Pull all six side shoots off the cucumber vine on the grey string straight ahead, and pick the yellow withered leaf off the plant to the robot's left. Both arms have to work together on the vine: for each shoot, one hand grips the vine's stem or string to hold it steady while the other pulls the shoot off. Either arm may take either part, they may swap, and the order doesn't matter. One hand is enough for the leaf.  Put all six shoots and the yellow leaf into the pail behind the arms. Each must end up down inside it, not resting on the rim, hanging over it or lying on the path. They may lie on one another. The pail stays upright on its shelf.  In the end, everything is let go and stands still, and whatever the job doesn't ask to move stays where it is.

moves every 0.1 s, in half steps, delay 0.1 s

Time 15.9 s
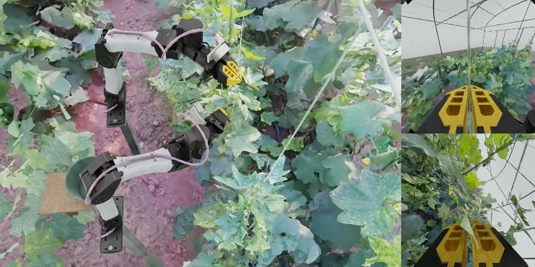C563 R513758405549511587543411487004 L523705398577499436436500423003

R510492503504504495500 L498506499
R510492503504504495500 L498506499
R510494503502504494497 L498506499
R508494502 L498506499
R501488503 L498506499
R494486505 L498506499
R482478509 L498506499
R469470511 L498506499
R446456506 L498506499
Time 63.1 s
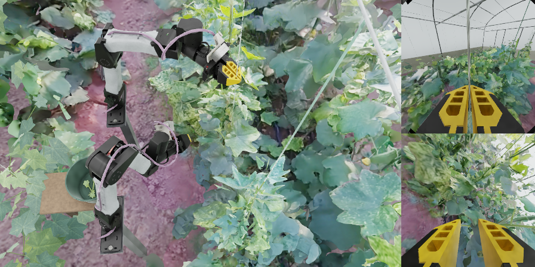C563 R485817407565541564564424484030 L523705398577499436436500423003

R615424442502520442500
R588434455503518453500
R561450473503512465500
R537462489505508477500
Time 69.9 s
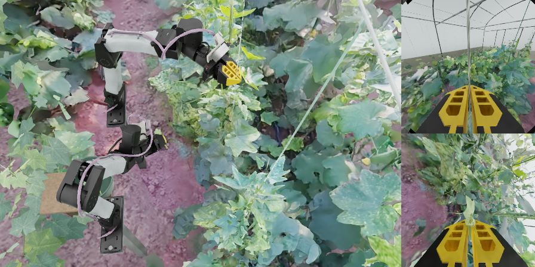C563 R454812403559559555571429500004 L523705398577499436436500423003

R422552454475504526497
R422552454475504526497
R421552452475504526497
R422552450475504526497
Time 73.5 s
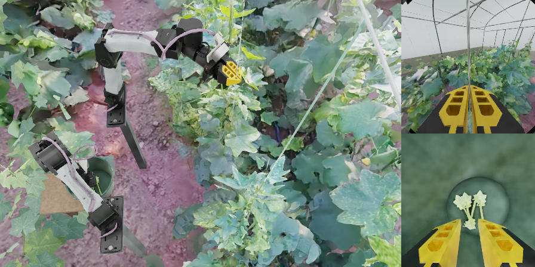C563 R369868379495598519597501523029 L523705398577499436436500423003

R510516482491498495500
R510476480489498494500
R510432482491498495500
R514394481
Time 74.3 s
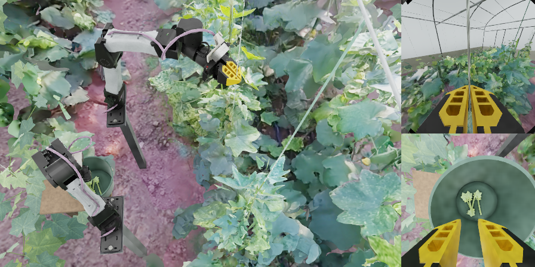C563 R371846376492598520597503524029 L523705398577499436436500423003

R593438406488500490500
R589438413492498493500
R591438413492498493500
R569462434490498491500
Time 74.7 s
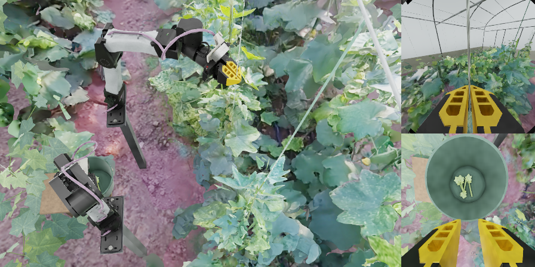C563 R382835364491597521597504524029 L523705398577499436436500423003

R547488450487498488500
R532508466485498487500
R522510478488498490500
R514504488495500496500
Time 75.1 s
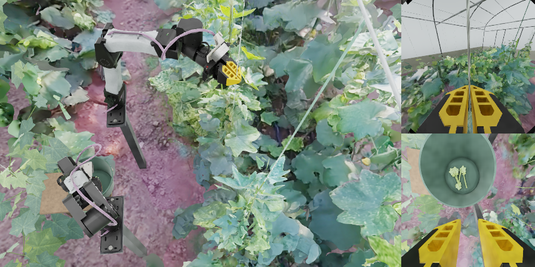C563 R387833359495598517597501524029 L523705398577499436436500423003

R511502491
R508502494
R505500497
hold
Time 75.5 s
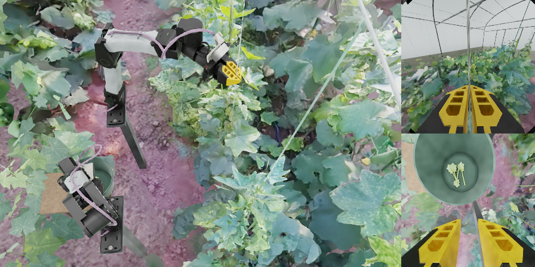C563 R388833358496599515597500524029 L523705398577499436436500423003

hold
hold
hold
hold
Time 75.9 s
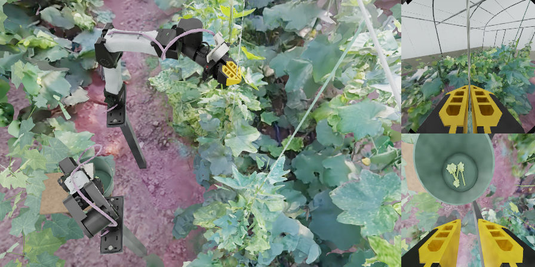C563 R388833358496599515597500524029 L523705398577499436436500423003

R501498504
R503492516501502496500
R509484537505506491500
R515472559507510485500
R523460587509516480500
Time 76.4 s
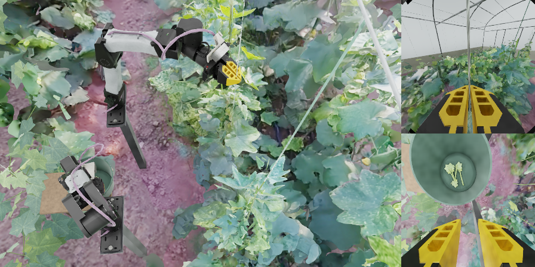C563 R390832361499599514598498521029 L523705398577499436436500423003

R537452608510518474500
R556450621510520468500
R578450625506522462500
R600450628503524457500
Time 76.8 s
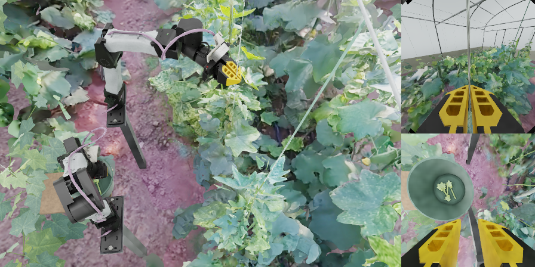C563 R396825379512598518599487507029 L523705398577499436436500423003

R623452627499524451500
R646454622493524449500
R666458612487526448500
R685462597482526446500
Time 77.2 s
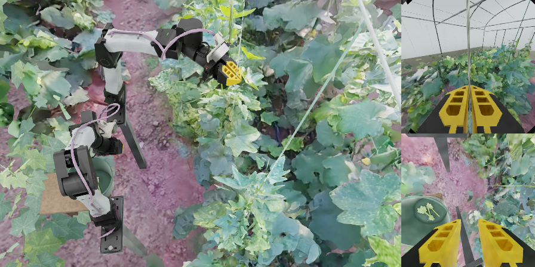C563 R416819401534593513594467490029 L523705398577499436436500423003

R701468575475526448500
R710474552468526450500
R715480529465526453500
R713486505460524456500
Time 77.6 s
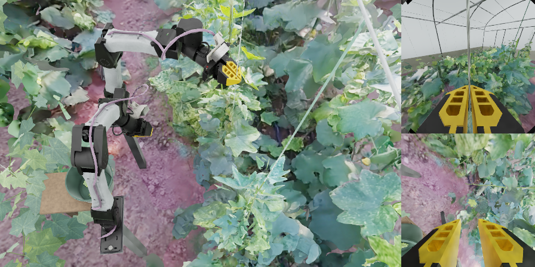C563 R449816414554584495582447477029 L523705398577499436436500423003

R705492483458524461500
R693494467457522465500
R676496455457520471500
R654498446457518476500
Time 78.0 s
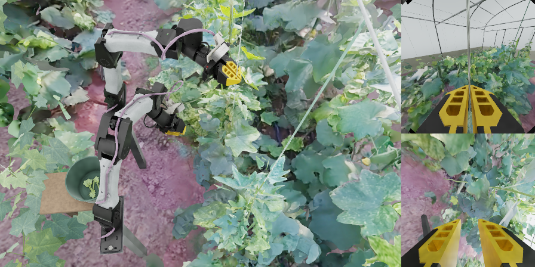C563 R482816411563573473569432475029 L523705398577499436436500423003

R629500445461516479500
R602502449463512484500
R577502457468508488500
R549500472476504490500
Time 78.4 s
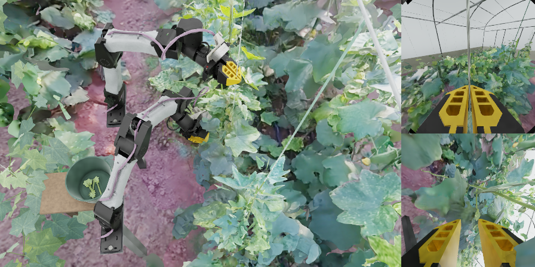C563 R501818403563564457562425479029 L523705398577499436436500423003

R526498485482500492500
R510498495487498494500
R506500500489498494500
R506502500491498495500
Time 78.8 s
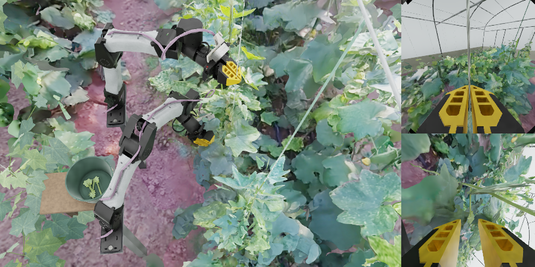C563 R504817401563562454562423481029 L523705398577499436436500423003

R506502502492498493500
R506502502492498493500
R506502502494498494500
hold
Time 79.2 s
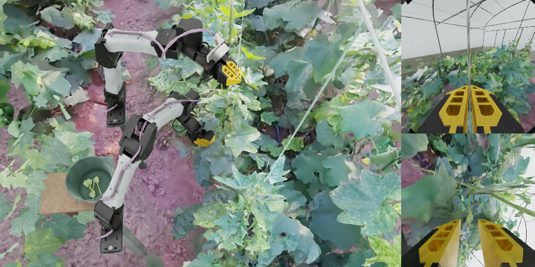C563 R504818401565560452560422484029 L523705398577499436436500423003

hold
hold
hold
hold
